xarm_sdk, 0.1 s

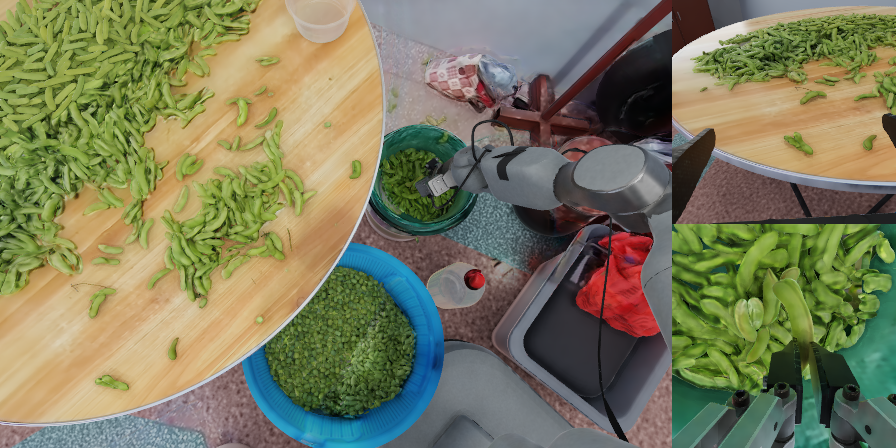R 463 -492 351, 32 -14 -94, 93 -14 34, 10. L 418 351 906, 93 -21 -29, -22 -98 0, 100. Camera 356 -15 1517, 16 -16 -97, -70 -71 1
right.set_servo_cartesian([463.2, -491.8, 350.8, 160.3, 4.7, 79.9])
right.set_gripper_position(89)
left.set_servo_cartesian([418.5, 350.6, 905.5, 179.9, -73.3, -12.6])
left.set_gripper_position(849)

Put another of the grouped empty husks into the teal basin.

right.set_servo_cartesian([462.2, -501.1, 313.3, 157.9, 7.0, 78.7])
right.set_gripper_position(57)
left.set_gripper_position(850)
